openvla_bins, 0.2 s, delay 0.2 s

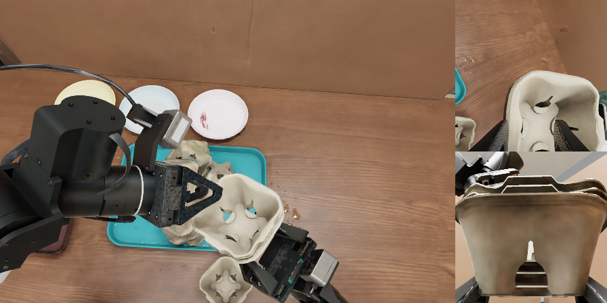R 34 119 474, -67 -67 -32, 57 -74 36, 59. L -27 54 440, 80 8 59, 59 7 -81, 32. Camera 847, 2 -47 -88

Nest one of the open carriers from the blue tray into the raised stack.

128 128 128 128 128 128 146 104 128 112 126 126 131 103
